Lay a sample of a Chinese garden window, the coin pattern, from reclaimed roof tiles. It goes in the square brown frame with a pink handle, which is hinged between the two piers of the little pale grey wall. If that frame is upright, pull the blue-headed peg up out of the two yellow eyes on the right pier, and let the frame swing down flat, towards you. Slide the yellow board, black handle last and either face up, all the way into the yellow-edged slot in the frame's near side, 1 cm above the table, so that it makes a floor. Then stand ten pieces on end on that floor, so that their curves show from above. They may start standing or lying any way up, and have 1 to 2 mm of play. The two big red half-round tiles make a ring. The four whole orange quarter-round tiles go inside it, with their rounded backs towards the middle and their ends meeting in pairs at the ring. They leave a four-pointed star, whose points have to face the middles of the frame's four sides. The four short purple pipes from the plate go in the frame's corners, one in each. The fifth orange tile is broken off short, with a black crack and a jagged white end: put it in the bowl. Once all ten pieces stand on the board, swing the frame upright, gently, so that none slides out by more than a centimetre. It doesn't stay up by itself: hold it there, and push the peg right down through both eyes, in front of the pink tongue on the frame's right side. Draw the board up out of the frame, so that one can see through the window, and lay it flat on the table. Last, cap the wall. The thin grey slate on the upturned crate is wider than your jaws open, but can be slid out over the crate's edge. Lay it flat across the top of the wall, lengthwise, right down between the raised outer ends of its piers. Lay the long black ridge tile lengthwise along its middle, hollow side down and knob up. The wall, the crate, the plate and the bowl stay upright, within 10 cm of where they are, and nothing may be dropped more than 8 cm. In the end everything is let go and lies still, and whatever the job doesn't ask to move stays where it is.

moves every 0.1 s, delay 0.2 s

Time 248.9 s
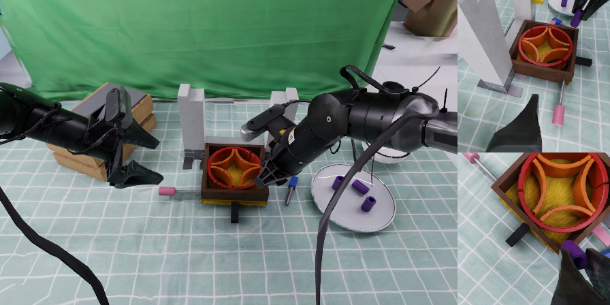C547 R520607335474593526572500569020 L469596332575564519525500403083

R497497500
R497495500
R497495500
R497495500
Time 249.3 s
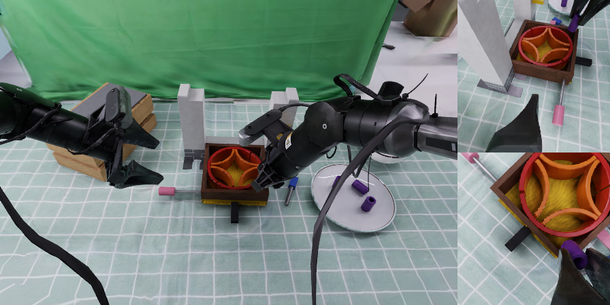C547 R519609335473592527572500570020 L469596332575564519525500403083

R497496500
R498496501
R499496501
R499496501
R499496501
R499496501
R499497501
R500498500
hold
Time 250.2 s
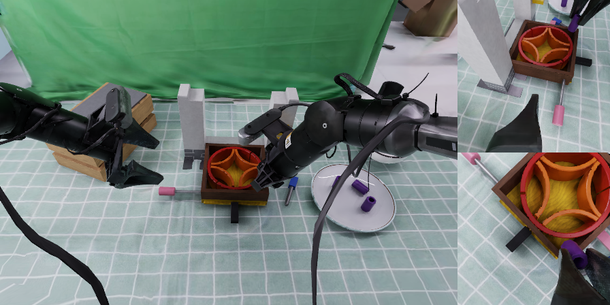C547 R518609335473592527571500570020 L469596332575564519525500403083

hold
hold
hold
hold
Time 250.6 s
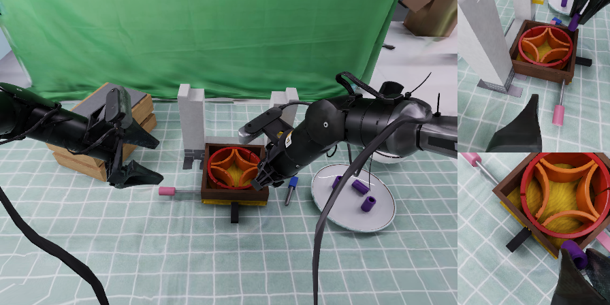C547 R518608335472592528571500570020 L469596332575564519525500403083

R499503500
R499506501
R498508501499501499490
R499510501
R500511500
R502509499
R503508498
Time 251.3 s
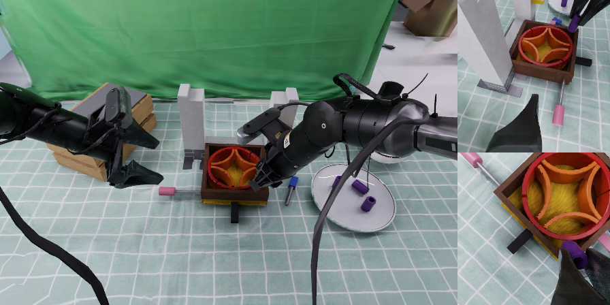C547 R518609335472592528571500570020 L469596332575564519525500403083

R504508497
R505508496
R504506496
R504505497
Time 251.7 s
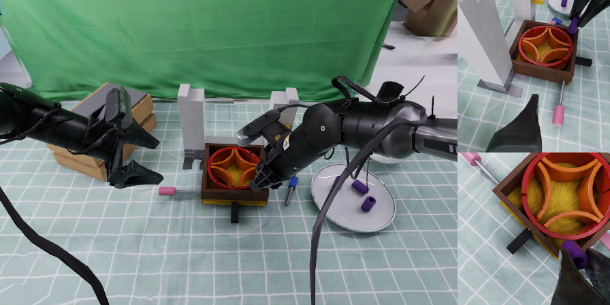C547 R518609335472592528571500570020 L469596332575564519525500403083

R503504498
R502505499
R502505499
R502506499
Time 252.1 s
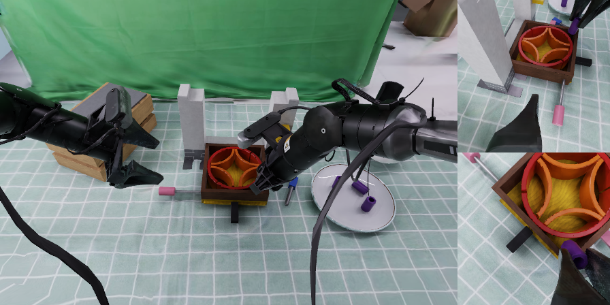C547 R518610334472592528572500570020 L469596332575564519525500403083

R502508499
R501509499497500498490
R501509499496500497490
R500510500493500494490
R500510500491500491490
R501511500489500489490
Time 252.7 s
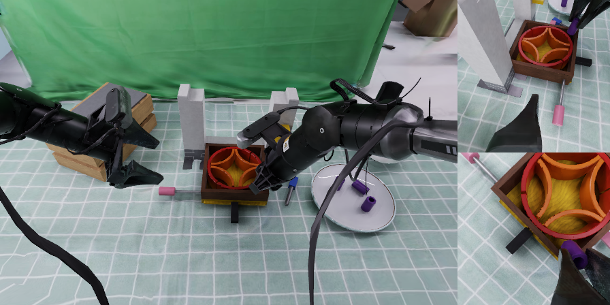C547 R518610335473592528572500570020 L469596332575564519525500403083

R502512499488500489490
R503513498488500488490
R504515498487500488490
R504516497488500488490
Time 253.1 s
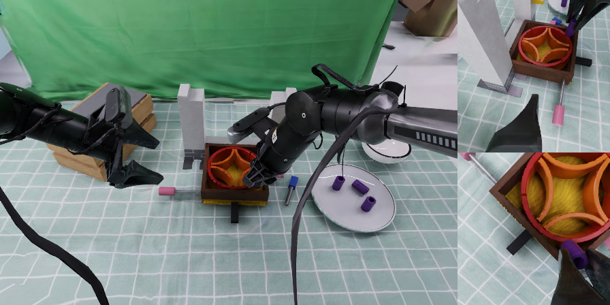C547 R516611336480596519571501570020 L469596332575564519525500403083

R504517497489501489490
R505517496492501492490
R505517496494501494490
R506517496495500495490
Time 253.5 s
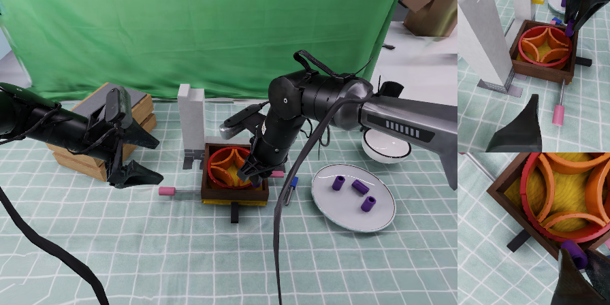C547 R516611337488599511571501570020 L469596332575564519525500403083

R506517496496500495490
R506517496496500496490
R500500500500500500490
hold
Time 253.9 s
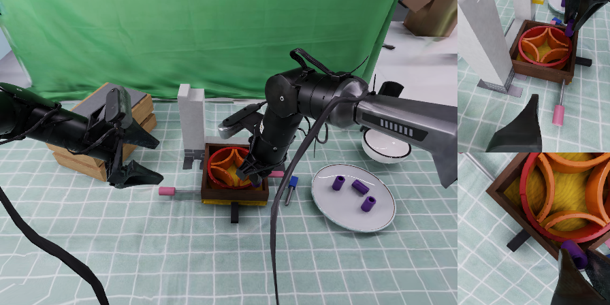C547 R516611337489599510571501570020 L469596332575564519525500403083

R500502500
R501502500
R501499500
R501496499500500500490
R502497498503500503490
R503497498505500505490
R504497497508500508490
R504497497510500510490
R505497498511501511490
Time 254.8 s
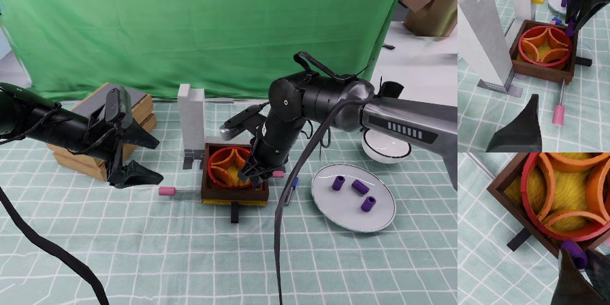C547 R516611336487598513571500570020 L469596332575564519525500403083

R505496499511501510490
R504497500508501507490
R503499500505500505490
R502501501503500503490
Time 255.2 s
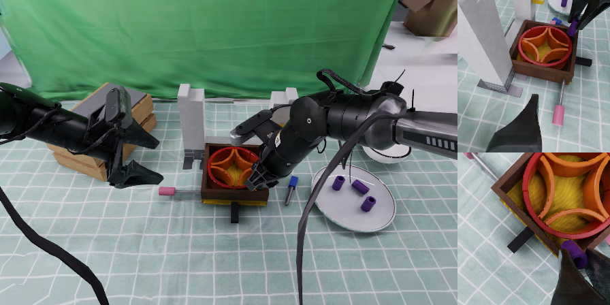C547 R517611335477594523571500570020 L469596332575564519525500403083

R501503501
hold
hold
hold
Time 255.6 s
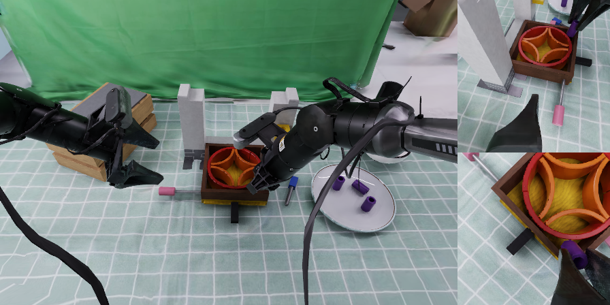C547 R517611335474593526571500570020 L469596332575564519525500403083

hold
hold
hold
hold
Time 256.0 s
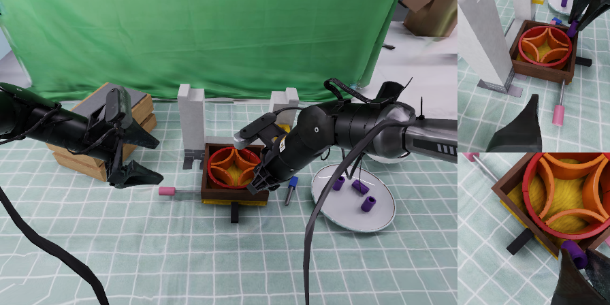C547 R517611335474593526571500570020 L469596332575564519525500403083

hold
R501498500
R502497500
R503496499
R504496499
R504496499
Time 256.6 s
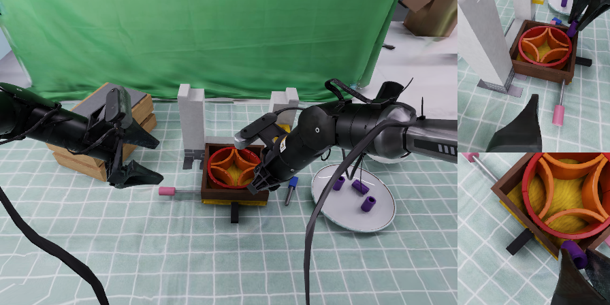C547 R517611335473593526571500570020 L469596332575564519525500403083

R504496498
R503496498
R502496499
R502496499
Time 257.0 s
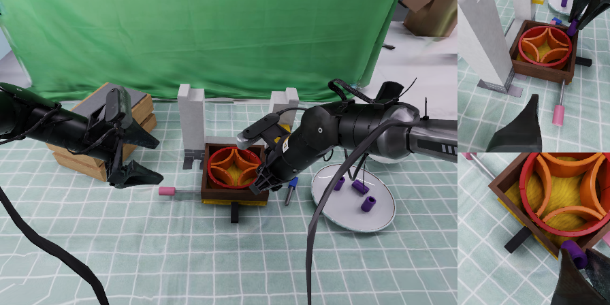C547 R518611335473593527571500570020 L469596332575564519525500403083

R502497499
R502497499
R502497499
R502498499
hold
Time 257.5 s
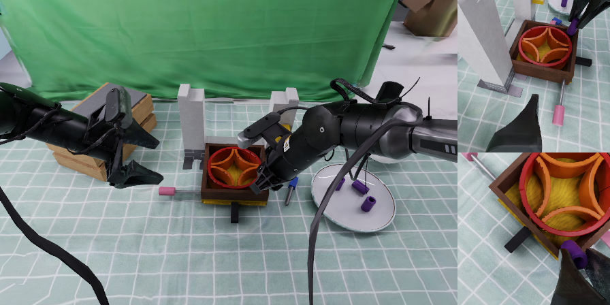C547 R518611335473592527571500570020 L469596332575564519525500403083

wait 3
R501501500
R501503499
R501504500500501501490
R500506499
R500507499498500499490
R500508500498500498490
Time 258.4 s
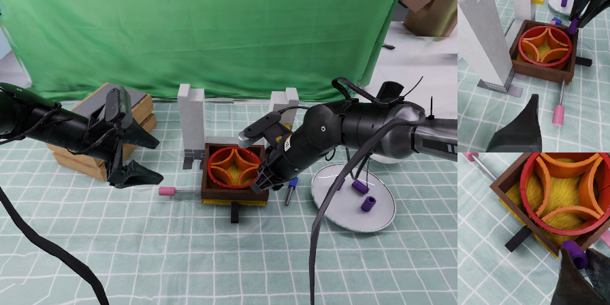C547 R519610335473592527571501570020 L469596332575564519525500403083

R499509500495500495490
R498510501492500493490
R498511501490500491490
R498512501489500489490
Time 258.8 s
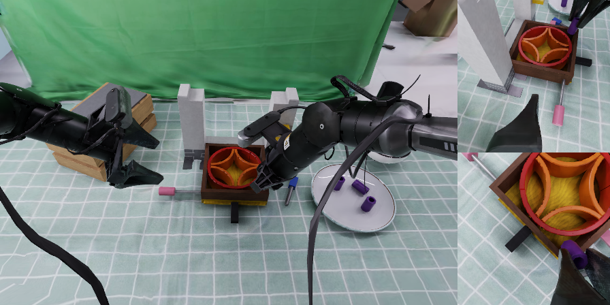C547 R518611335474593524572502570020 L469596332575564519525500403083

R498512500489500489490
R498512500490500489490
R498511499491500490490
R498510499492500491490
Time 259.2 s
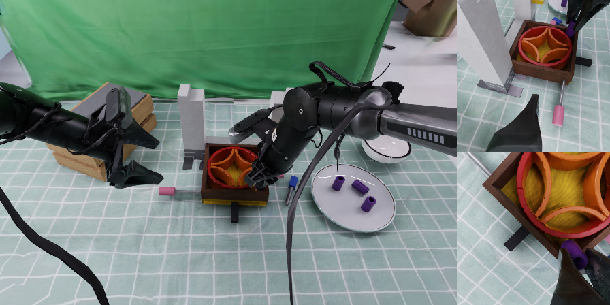C547 R518612336482597515572502570020 L469596332575564519525500403083

R498508499495499494490
R498507498497499496490
R499507498499500497490
R499507498
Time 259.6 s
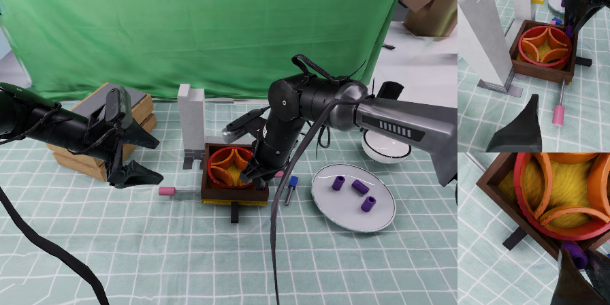C547 R518613336490599507572502569020 L469596332575564519525500403083

R499507498
R499507498
R499506499
R499504499
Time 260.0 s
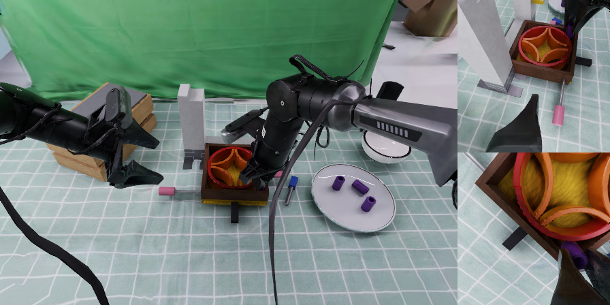C547 R518614336491599507572501569020 L469596332575564519525500403083

hold
hold
hold
hold
